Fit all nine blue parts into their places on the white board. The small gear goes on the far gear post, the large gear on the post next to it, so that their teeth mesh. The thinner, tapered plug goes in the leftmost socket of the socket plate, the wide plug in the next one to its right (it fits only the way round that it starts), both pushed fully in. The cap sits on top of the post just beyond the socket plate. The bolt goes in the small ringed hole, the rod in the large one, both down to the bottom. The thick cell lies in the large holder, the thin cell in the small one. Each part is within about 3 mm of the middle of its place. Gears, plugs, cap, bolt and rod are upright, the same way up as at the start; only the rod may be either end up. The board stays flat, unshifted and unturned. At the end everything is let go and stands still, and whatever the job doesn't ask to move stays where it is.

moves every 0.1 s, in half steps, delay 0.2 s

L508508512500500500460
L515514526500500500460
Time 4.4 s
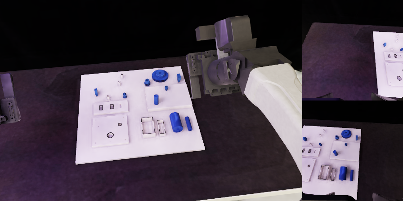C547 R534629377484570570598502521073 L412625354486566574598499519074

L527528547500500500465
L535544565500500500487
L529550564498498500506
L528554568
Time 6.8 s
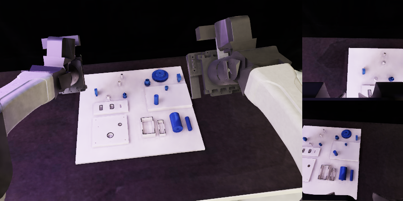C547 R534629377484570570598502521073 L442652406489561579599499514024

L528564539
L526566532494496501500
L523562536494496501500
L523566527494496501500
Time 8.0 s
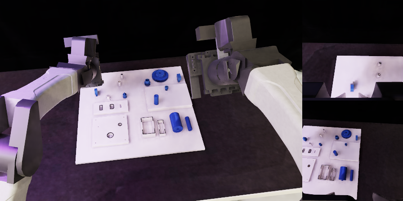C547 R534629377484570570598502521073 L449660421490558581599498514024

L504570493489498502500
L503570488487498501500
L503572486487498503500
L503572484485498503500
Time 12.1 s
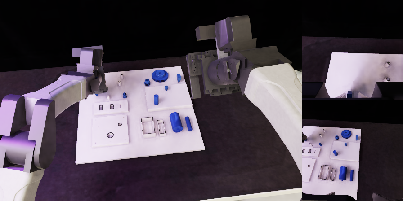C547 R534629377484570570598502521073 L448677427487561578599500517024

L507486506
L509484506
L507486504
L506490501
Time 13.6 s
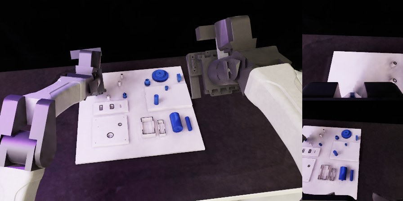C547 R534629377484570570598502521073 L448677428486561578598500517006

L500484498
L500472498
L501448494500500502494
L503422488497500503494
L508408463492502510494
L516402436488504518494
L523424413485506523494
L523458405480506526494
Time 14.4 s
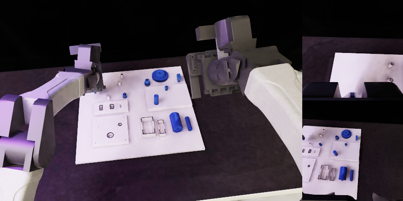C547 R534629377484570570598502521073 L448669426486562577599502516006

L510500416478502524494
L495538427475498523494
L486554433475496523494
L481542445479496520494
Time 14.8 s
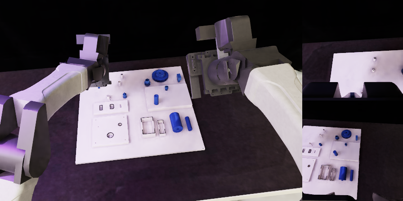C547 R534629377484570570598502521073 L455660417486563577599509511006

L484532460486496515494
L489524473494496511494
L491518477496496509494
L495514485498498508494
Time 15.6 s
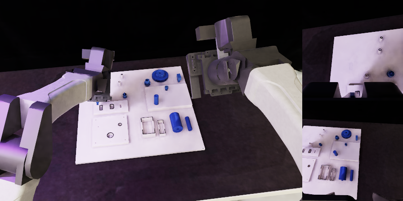C547 R534629377484570570598502521073 L453669411481569570598516510006

L500514492501498506494
L502514492501496506494
L502518492501496506494
L500518492499496506494
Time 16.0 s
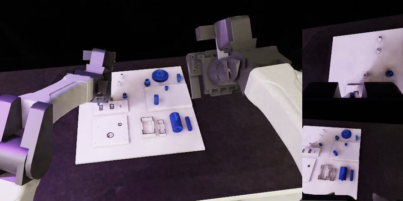C547 R534629377484570570598502521073 L454670411481568571598516510006

L498520491499496506494
L494518490499496506494
L494518490497496505494
L494518490497496505494
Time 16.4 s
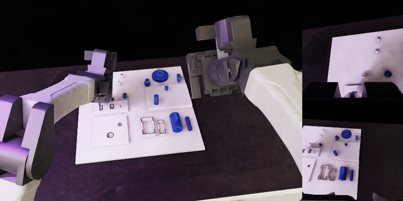C547 R534629377484570570598502521073 L454670411481567572598516510006

L494516490497496505494
L496516491497498505494
L498516491
L499510496
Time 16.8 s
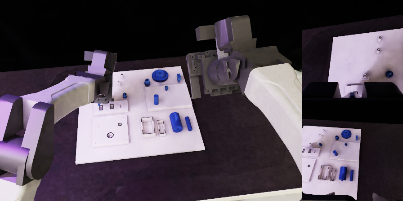C547 R534629377484570570598502521073 L454671410480567571598518511006

L500506500
hold
L500504502
L500504502
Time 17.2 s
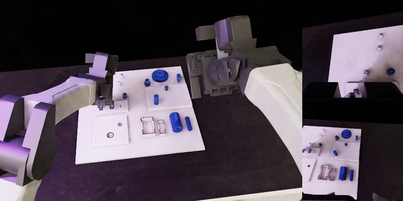C547 R534629377484570570598502521073 L454672409479568571598519511006

L500504500
L500504500
L500504500
L500504500
L500504500
L500504500
L500506500
L502510498
L502512498
L502516498
L503520497
L503522495
L503524495
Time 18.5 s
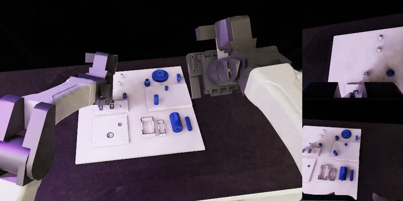C547 R534629377484570570598502521073 L454672410479567571598519512006

L503522495
L503522497
L503522495
L505522497
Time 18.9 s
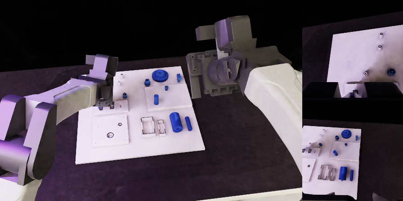C547 R534629377484570570598502521073 L454674410479567571598519511006

L505522497
L505518497
L503514495
L503512495
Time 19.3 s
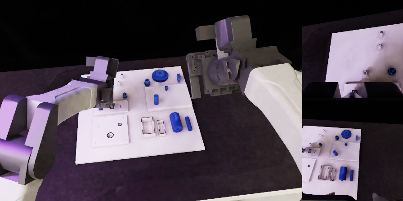C547 R534629377484570570598502521073 L454675410479567571598519511006

L501512494
L501512494
L501512494
L501512494
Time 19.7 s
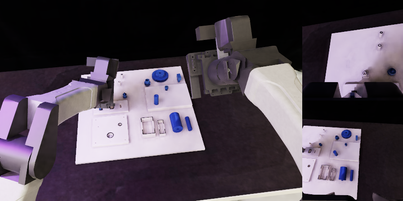C547 R534629377484570570598502521073 L454675410479567572598519511006

L499512494
L499512494
L499510494
L499510494
L499510494
L499510494
L501510494
L503510497
L503510497
L505510497
L506510499
L506510499
L508508502
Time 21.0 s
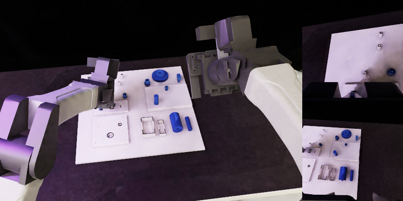C547 R534629377484570570598502521073 L454676410478566572597519512006

L508510502
L510510502497504497494
L508508502
L508510502
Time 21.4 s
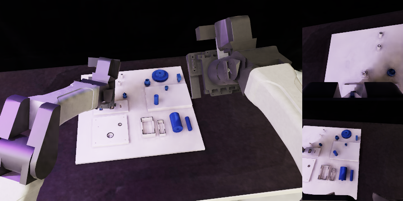C547 R534629377484570570598502521073 L455676410478566572597520512006

L509510504
L507512504
L507512504
L508514502497504493494
L506514501500504490494
L506514501501504484494
L502514500504502482494
L504506499504502480494
L507506497505504477494
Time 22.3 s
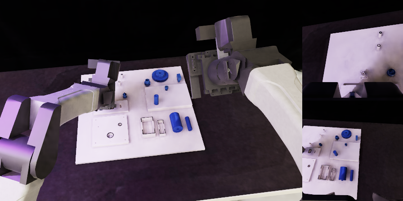C547 R534629377484570570598502521073 L455677411479565573598518512006

L507506497504504472494
L507506497504504472494
L507506497502504472494
L505504497502504474494
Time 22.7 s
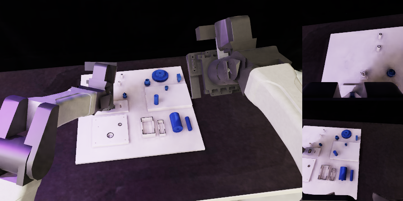C547 R534629377484570570598502521073 L455678411483563576598512513006

L505506497501504478494
L507506497500504482494
L507506497497504485494
L507506497497504487494
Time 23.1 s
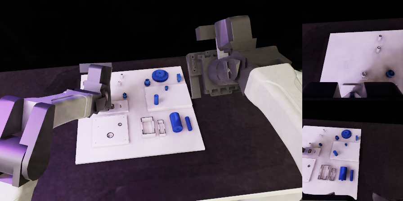C547 R534629377484570570598502521073 L454678411486562577599506513006

L507506497497504487494
L505506497497504487494
L507506497497504487494
L507506497497504487494
L505506497497504487494
L507506497497504487494
L507506497497504487494
L507506497497504487494
L507506497497504487494
L507506497497504487494
L505506497497504487494
L505504497497504487521
L507502497497504487521
L505500497496504489518
L500500500500500500500
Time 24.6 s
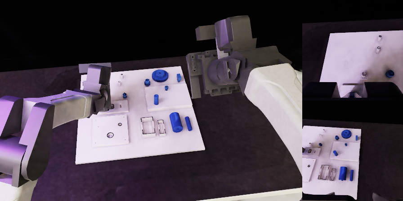C547 R534629377484570570598502521073 L453678411485562577599506514027

L500500500
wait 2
L500490500
L500478500
L500466500
L500454500
L504440501
L506424501500504500500
L525414509503516497500
L543402520508528493500
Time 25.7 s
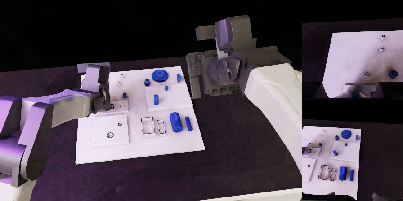C547 R534629377484570570598502521073 L453678410484564575599507514027

L563402530512538492500
L575402539517546489500
L579408542521548488500
L580418544521548486500
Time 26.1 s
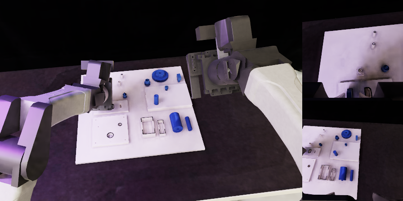C547 R534629377484570570598502521073 L458676410494567574600507502027

L586418547522544482500
L594422549523544478500
L601428553526542475500
L605430554527542471500
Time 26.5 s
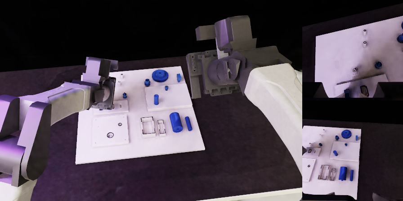C547 R534629377484570570598502521073 L458676409499570572599511491027

L609430554527540469500
L609436552528538467500
L608440548528534467500
L609446546528532467500
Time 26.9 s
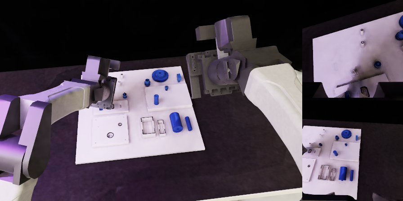C547 R534629377484570570598502521073 L458676411501570572598513486027

L609450544528532467500
L607450544526532465500
L608448542526532465500
L608448540526532465500
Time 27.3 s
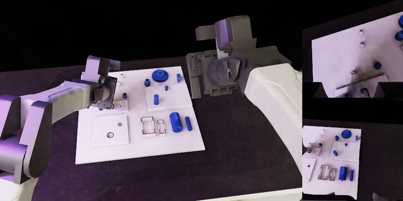C547 R534629377484570570598502521073 L458677411501569572598513485027

L608446538526532467500
L608446538524532466500
L608446538524530466500
L608446538524530466500
L608446538524530466500
L608446538526530467500
L608446538524530466500
L608446538524530466500
L608446538524530466500
L608446538524530466500
L500500500500500500500
hold
L506498501
L508496502
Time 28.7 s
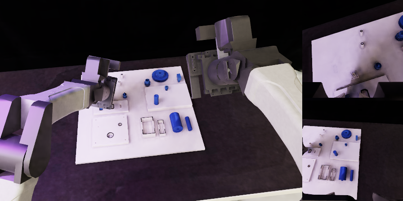C547 R534629377484570570598502521073 L457677411501569572598513485027

L508494502
L508494502
L504492501
L502488500
L498484502
L496480501
L496474501
L496468501
L496462501
L494458501
L496458501
L496458499
L496458499
L494458501
L494458501
L496458499
L498458500
L500460500
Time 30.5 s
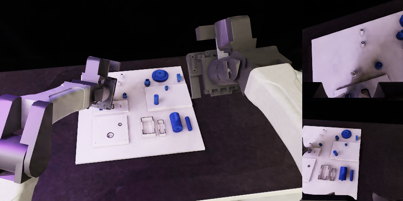C547 R534629377484570570598502521073 L457677411502570571598513485027

L501460506507500497500
L501460515511500498500
L502462521513498499500
L501468523513498499500
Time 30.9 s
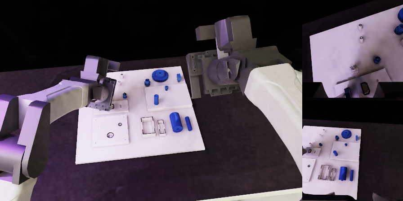C547 R534629377484570570598502521073 L457676408503573568598512483027

L500476520511498498500
L497488514508498500500
L497496512506498501500
L498498510
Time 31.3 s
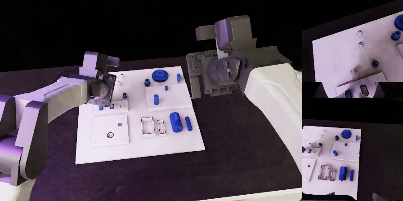C547 R534629377484570570598502521073 L458673410504571570598512483027

L496500507
L497502505
L497504503
L496506499
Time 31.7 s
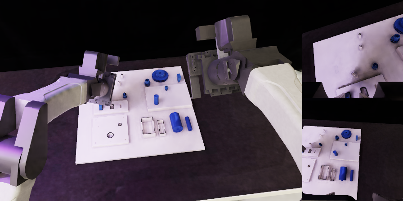C547 R534629377484570570598502521073 L458672411504569572598512483027

L496506499
L497508497
L497508497
L497508497
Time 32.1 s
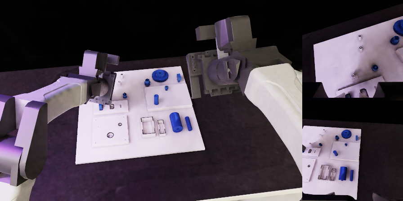C547 R534629377484570570598502521073 L458672411504569573598512483027

L497508497
L498506498
L502496498498500500500
L506484499500502498500
L527474506504508493500
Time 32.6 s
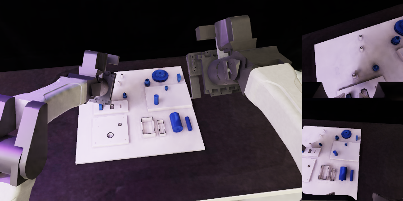C547 R534629377484570570598502521073 L458671412503569573598512484027

L550466513507512485500
L566466518511516480500
L574474518511518478500
L576482517511520478500
L565488510508516481500
L557500510506514483500
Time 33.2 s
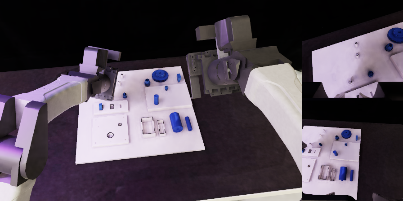C547 R534629377484570570598502521073 L463668414510564576598508480027

L549508509505510485500
L548516506503510486500
L544524503501510486500
L539536498496510489500
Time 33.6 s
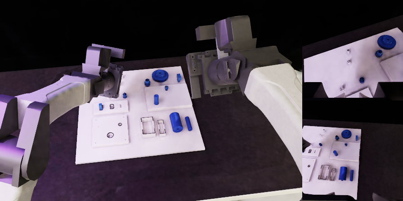C547 R534629377484570570598502521073 L467665417516560579597505477027

L532546495494508490500
L527556489492506492500
L525562489491506494500
L524566485489506494500
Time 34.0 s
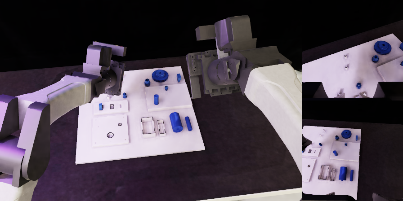C547 R534629377484570570598502521073 L469663418518556581597504475027

L522568482487506495500
L523568480485506495500
L523566480485506495500
L523566480485506495500
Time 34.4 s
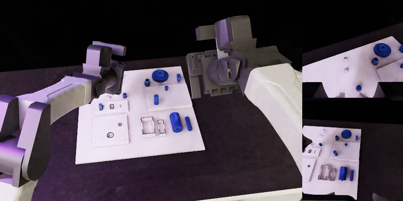C547 R534629377484570570598502521073 L469663419519555582597504475027

L523566480485506495500
L518562481486504497500
L514542485488504497500
L508514492
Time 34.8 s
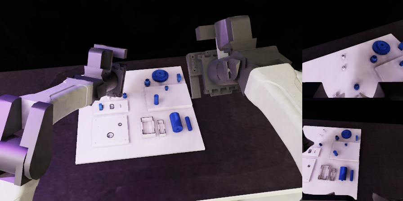C547 R534629377484570570598502521073 L471669417521558579596501474027

L502492500
L498488502
L496488501
L496488501
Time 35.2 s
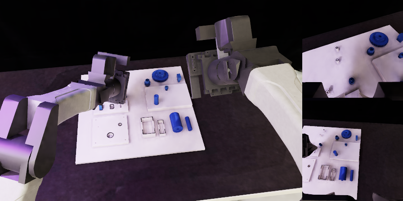C547 R534629377484570570598502521073 L472673416522560577596499472027

L496488501
L496488501
L496488501
L496490501
L498490502
L498490502
L498488502
L497488503
L499488504
L501486504
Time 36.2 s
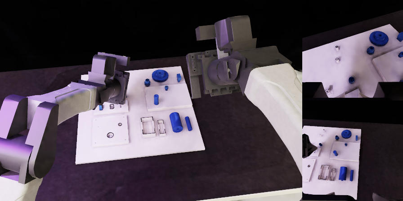C547 R534629377484570570598502521073 L472673415522561576596499472027

L501486504
L504486519506500501500
L505488534508498502500
L509492545508498502500
L507516542
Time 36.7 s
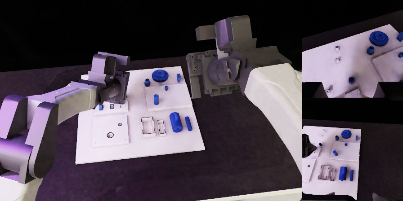C547 R534629377484570570598502521073 L473670417523559577596499472027

L502554527495498505500
L496592509486498507500
L494608499482498508500
L494598499484498507500
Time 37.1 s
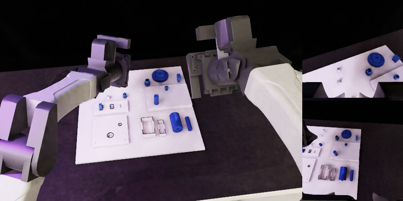C547 R534629377484570570598502521073 L475662425524551582596499472027

L494582501489498506500
L495570503493498505500
L495566503493498505500
L495570503493498505500
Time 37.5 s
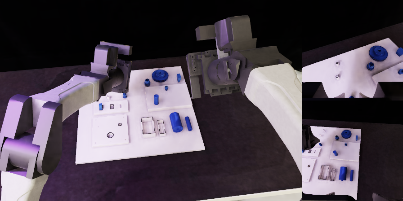C547 R534629377484570570598502521073 L475668424523555580596499472027

L495570503493498505500
L497566503495498505500
L497562503495498505500
L495558503495498505500
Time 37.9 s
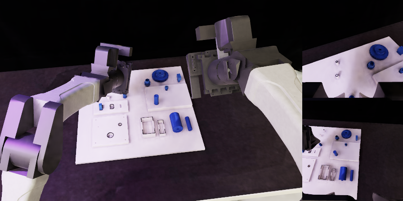C547 R534629377484570570598502521073 L474669424523556580596499472027

L495558505495498503500
L495558505495498505500
L495552503
L497532503
